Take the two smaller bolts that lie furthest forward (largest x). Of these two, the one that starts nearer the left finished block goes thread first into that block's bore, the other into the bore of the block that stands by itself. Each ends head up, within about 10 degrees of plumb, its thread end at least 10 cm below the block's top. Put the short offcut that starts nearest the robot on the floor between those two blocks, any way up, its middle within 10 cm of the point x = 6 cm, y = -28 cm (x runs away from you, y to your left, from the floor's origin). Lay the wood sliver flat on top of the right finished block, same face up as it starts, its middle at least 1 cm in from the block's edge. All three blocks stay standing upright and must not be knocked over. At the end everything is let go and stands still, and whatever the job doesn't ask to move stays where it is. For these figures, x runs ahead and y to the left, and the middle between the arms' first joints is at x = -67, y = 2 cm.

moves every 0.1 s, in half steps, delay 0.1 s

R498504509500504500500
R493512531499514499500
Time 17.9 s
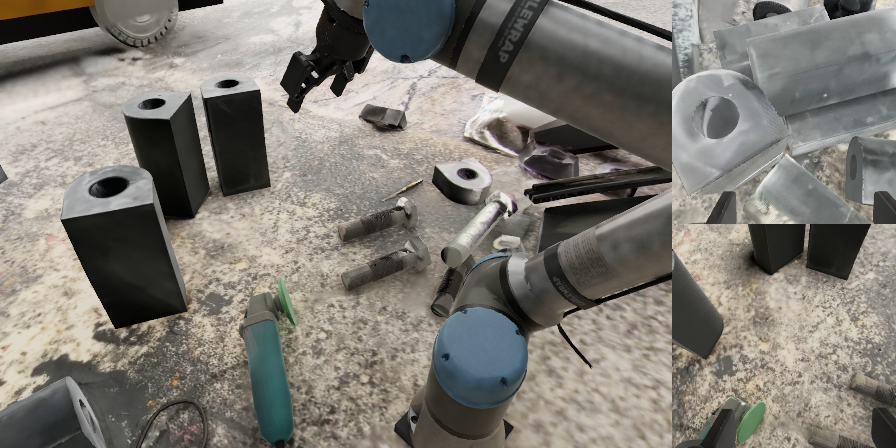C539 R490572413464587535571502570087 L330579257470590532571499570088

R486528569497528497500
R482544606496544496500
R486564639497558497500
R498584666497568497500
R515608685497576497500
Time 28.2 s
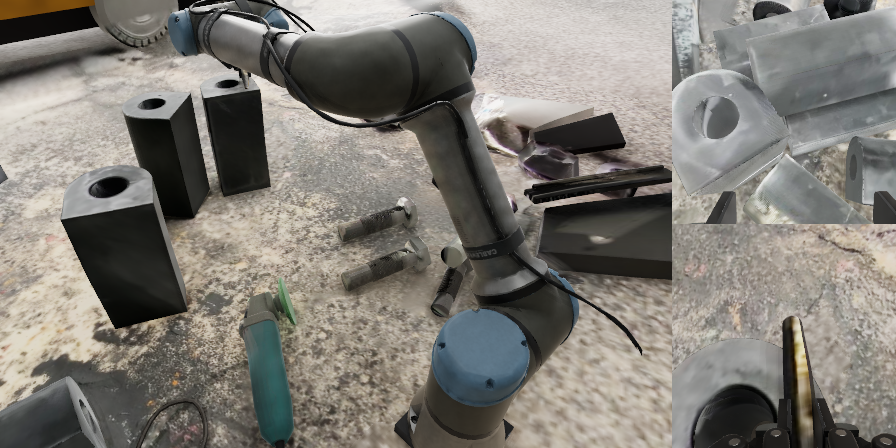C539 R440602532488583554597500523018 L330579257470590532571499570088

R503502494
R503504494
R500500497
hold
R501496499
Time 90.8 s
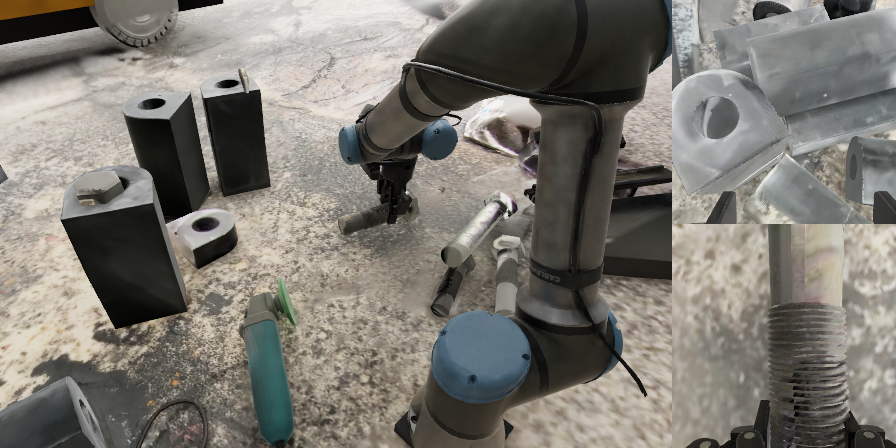C539 R531669464489599496466500594042 L330579257470590532571499570088

hold
hold
hold
R494490500503494497490
R490478502503490494490
R487470502502486491490
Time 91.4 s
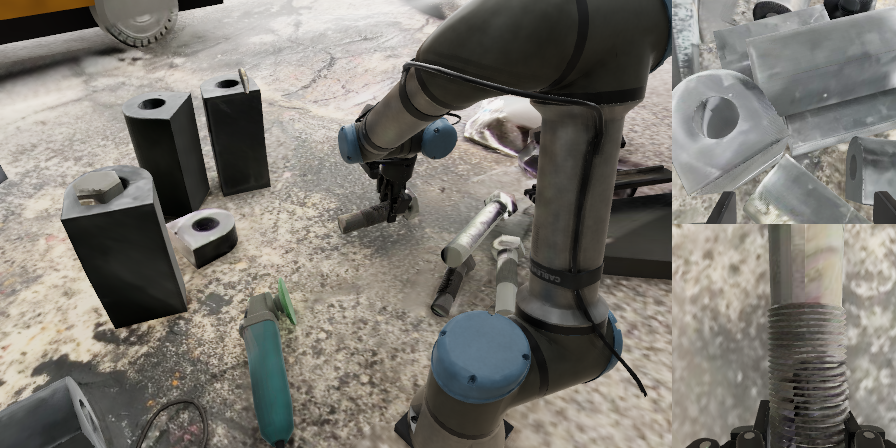C539 R530668464489599497465499594042 L330579257470590532571499570088

R487472502502488491490
R487472502504486493490
R487474502504488493490
R486474503504488493490
R483474504504488493490
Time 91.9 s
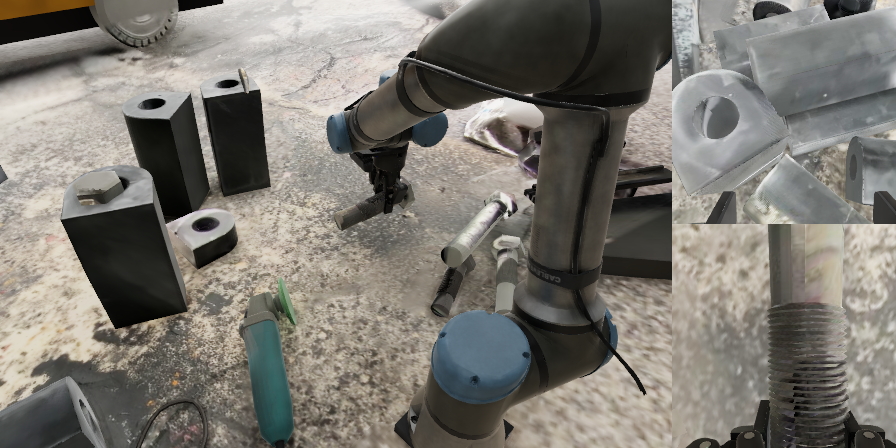C539 R527661465496600499456499590042 L330579257470590532571499570088

R483472504504486493490
R483472504504486493490
R483472504504486493490
R486476503503488494490
R486476503504488493490
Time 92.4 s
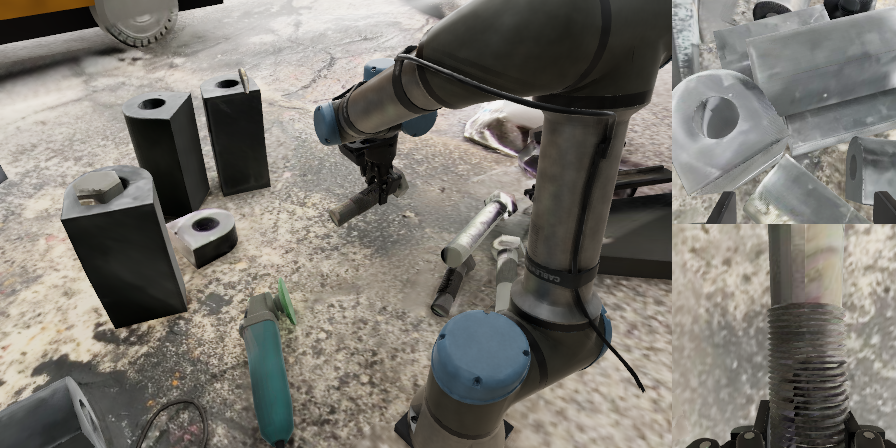C539 R523654466501600502446499584042 L330579257470590532571499570088

R483476504504488493490
R479472505504486493490
R482474505504486493490
R482474505504486493490
R483476504505488494490
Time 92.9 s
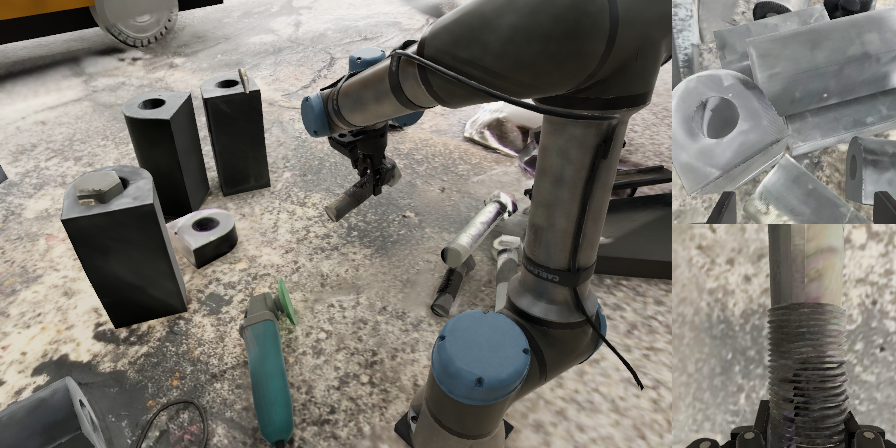C539 R519649467506600505438500579042 L330579257470590532571499570088

R482476505505488494490
R483478504505488494490
R480476504505486494490
R479474505505486494490
R479474505507486493490
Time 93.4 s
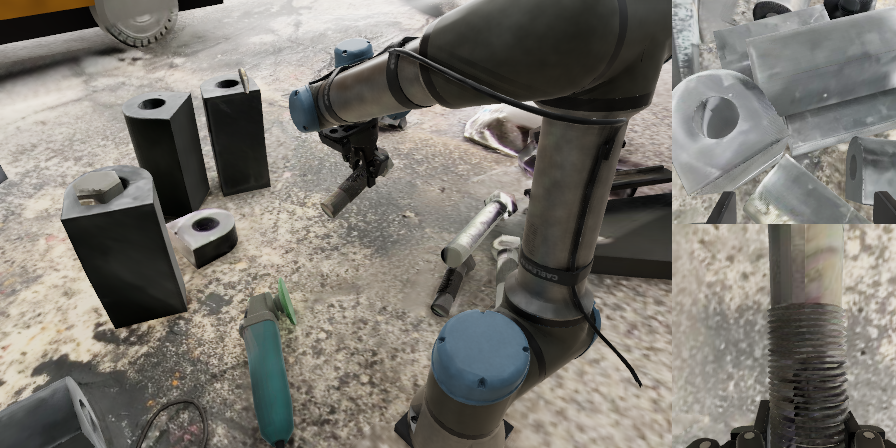C539 R515644468509599510431499572042 L330579257470590532571499570088

R482478505507488493490
R482478505505488494490
R480478507505488494490
R479476508505486494490
R479476505508486494490
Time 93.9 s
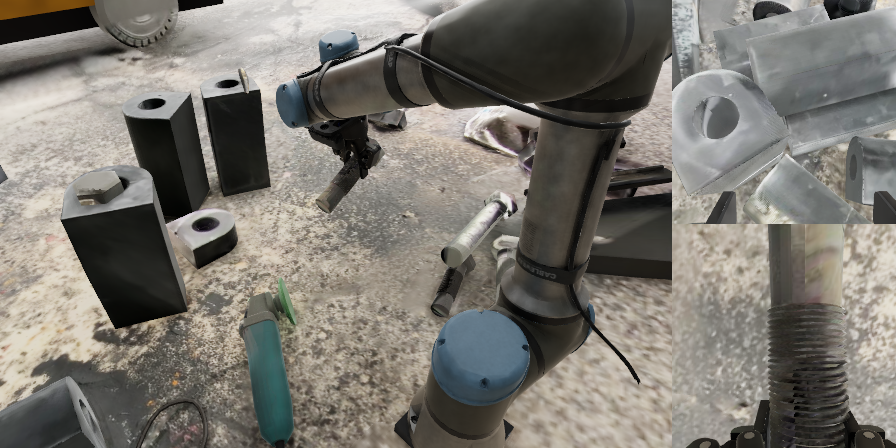C539 R510638469513598516423499564042 L330579257470590532571499570088

R479476505507486495490
R479478505507488495490
R480480507505488494490
R480476507505488494490
R478476507507486495490
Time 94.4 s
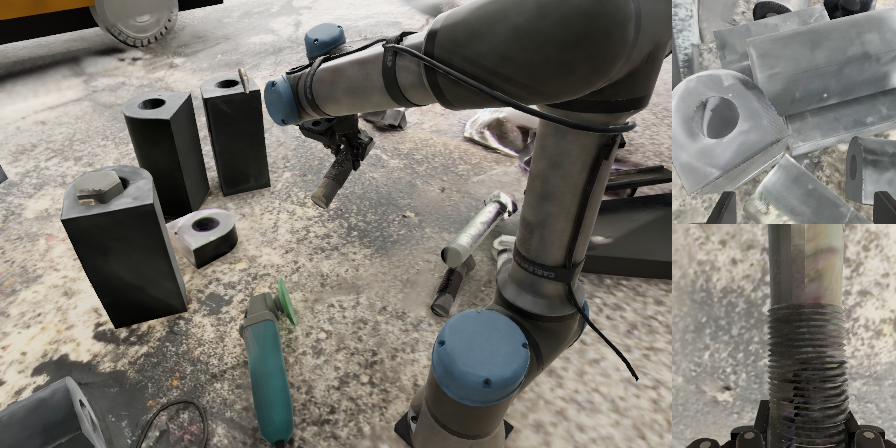C539 R506634470514597522418499557042 L330579257470590532571499570088

R478476507507486495490
R476476508510486495490
R480478507507488495490
R479478508507488495490
R479480505507488495490
